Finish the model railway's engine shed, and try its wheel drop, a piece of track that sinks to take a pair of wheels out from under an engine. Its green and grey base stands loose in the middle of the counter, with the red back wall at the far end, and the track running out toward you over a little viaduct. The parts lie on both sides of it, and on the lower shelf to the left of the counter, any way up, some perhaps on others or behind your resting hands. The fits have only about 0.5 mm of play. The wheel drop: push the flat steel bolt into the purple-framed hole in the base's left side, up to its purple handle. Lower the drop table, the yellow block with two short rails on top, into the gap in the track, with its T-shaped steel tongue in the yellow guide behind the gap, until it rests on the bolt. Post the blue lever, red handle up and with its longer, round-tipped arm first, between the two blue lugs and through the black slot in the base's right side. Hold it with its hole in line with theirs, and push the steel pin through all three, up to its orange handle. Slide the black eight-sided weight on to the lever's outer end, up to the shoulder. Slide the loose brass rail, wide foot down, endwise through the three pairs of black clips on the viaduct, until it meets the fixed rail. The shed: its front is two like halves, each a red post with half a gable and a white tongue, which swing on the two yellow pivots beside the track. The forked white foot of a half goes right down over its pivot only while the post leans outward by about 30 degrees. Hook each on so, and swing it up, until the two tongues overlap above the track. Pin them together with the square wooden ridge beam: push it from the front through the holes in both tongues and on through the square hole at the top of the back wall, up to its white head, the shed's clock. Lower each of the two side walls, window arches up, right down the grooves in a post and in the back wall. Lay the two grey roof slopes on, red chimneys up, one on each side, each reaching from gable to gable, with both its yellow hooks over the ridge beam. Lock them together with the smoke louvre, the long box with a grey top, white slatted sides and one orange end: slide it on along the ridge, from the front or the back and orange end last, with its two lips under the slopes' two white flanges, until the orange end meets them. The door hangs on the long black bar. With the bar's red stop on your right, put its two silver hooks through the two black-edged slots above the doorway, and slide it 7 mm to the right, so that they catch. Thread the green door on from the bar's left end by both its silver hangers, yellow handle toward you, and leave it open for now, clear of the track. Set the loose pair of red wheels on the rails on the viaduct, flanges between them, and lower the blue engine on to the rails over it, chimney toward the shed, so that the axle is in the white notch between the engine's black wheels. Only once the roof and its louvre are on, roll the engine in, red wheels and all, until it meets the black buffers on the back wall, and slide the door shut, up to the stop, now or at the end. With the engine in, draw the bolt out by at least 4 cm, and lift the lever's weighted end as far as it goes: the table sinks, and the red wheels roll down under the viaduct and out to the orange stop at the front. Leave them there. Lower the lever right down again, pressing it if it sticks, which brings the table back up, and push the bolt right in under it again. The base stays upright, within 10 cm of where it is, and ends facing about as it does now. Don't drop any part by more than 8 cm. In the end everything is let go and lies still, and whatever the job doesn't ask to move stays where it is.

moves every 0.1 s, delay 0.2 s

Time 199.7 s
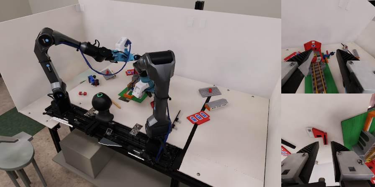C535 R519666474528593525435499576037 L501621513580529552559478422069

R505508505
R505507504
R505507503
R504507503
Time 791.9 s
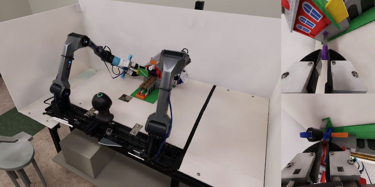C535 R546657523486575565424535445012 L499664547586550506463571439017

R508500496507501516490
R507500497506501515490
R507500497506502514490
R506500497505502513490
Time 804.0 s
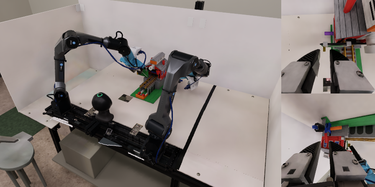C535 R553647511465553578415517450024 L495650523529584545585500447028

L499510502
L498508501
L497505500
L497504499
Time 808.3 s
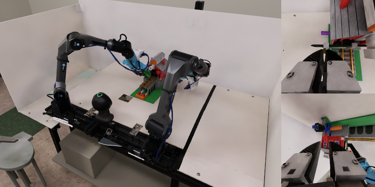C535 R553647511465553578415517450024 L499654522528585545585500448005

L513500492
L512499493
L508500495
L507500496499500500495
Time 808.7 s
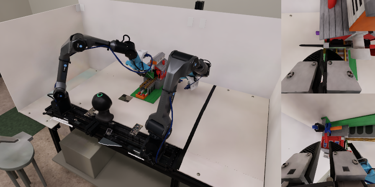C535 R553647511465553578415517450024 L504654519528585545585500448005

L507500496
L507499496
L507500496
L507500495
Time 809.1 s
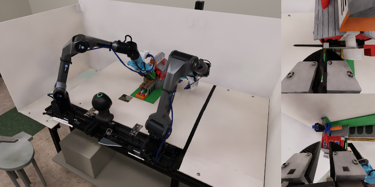C535 R553647511465553578415517450024 L506654518527585545585501448005

L507500496
L507500496
L505500497
L504500498
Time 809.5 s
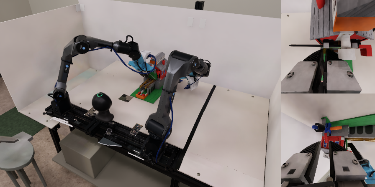C535 R553647511465553578415517450024 L507654517527585545585501448005

L503500498
L503500498
L502500499
L502500499
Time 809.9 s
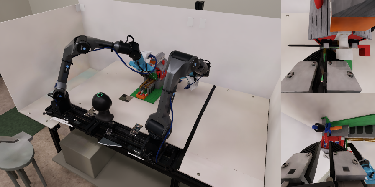C535 R553647511465553578415517450024 L508654517527585545585501448005

L502500499
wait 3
R496495495501496493540 L501500500500500499514
R492490490502491486540 L501500500500500499513
R490486486502488480532 L497489494500500499509
R490485483502487478513 L492478489
R490487482502487478500 L488466484501502502500
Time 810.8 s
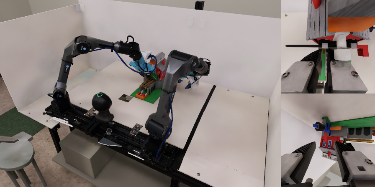C535 R553646510466554577417521448057 L509654516528585545585500448016

R491489482502486479500 L486457482503503503500
R493493487501490485500 L488464488503502502500
R493493486501490484500 L492478489506507505483
R492492484501489482500 L495491490510511509483
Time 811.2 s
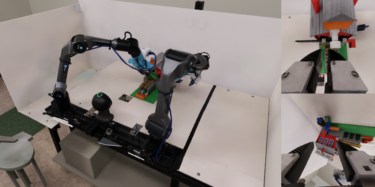C535 R551641505469559574432541439070 L507647512528585545584501446016

R492490481502487479500 L498497490513516512495
R494489480502486478500 L501499491514517512500
R495489480501486477500 L502503492514518512500
R496490479501487477500 L503506493514518512500
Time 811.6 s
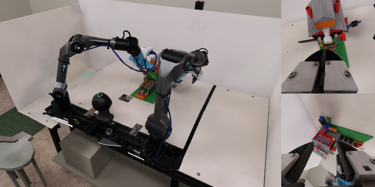C535 R550637499472564571451554432070 L508642507529583548575511435000

R496490479500487477500 L505507493514519512500
R497491479500487477500 L509506493514520511500
R499490479500487477500 L512506493514520510500
R499490478500487477500 L513506493514520510500
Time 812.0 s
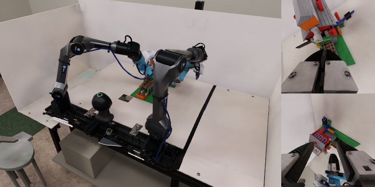C535 R549633493479570569475564427070 L510644503530579553558529424000

R500490478499487477500 L514507493514521509500
R501491478499487477500 L514507494513521509500
R502491478499488476500 L516507494513521509500
R502490477499488476500 L516507495513521509500
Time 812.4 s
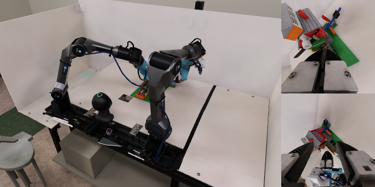C535 R550629486487574566502567426070 L515647501535575556535544418000

R504489477499488476500 L516508495514520509500
R506488478498488476500 L517509496514520509500
R506488477498488476500 L517510497514520509500
R506489477497489476500 L517511498514521510500
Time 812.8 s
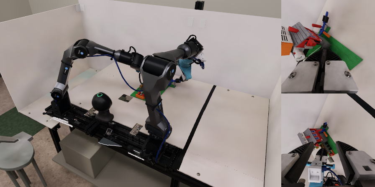C535 R551625478498577564527562427070 L521650498541572556511557419000

R504493484498492483500 L517512500514520510500
R502497492499496490500 L517512502515520509500
R500500497500498495500 L517513505515519509500
R499501499500498497500 L517514507515519509500
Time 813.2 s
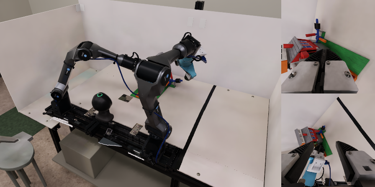C535 R553622472508577563547553429070 L527654497547569555487567427000

L515515511514517510500
L513514514513514509500
L511511515511511507500
L508503511508507503500
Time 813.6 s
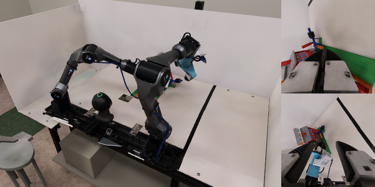C535 R553622471508578562548552429070 L532660497552567554467574441000

R501499501 L507500510505504501500
L507499510503502500500
L507499510503501500500
L506500509
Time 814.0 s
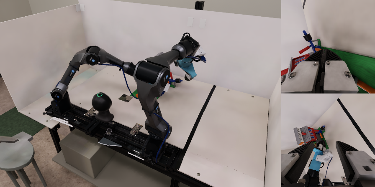C535 R553622472509577563550551430070 L535665501553566554456575451000

L505500509
L505500510503501500500
L505499509
L503497508
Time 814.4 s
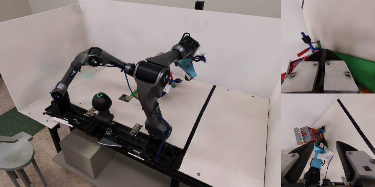C535 R553622472509577563550551430070 L537667502553566554455576452000

L502495506
L501494506
L501494505
L500495505
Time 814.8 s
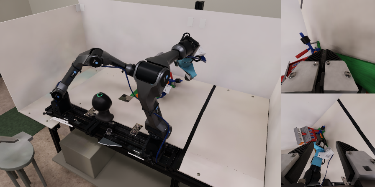C535 R553622472509577563550551430070 L538668503553565554454576454000

L500494505
L500495504
L500496503
L500497502
L500497501
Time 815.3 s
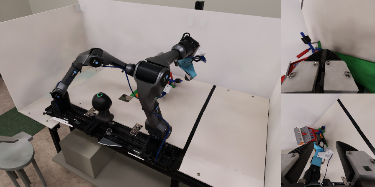C535 R553622472509577563550551430070 L538668504553565554454576455000

L500498500
L500498500
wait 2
L501498503
L502498506499499499500
L502499506
L501501505
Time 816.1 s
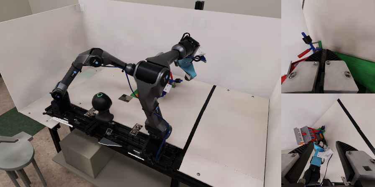C535 R553622472509577563550551430070 L538667504554564555454577455000

L501503502
L502504501
L502505501
L502506501
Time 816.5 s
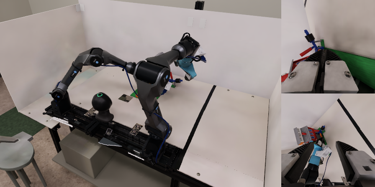C535 R553622472509577563550551430070 L539665507554563556456577454000

L501507501
L501508501
L501508501
L500508501
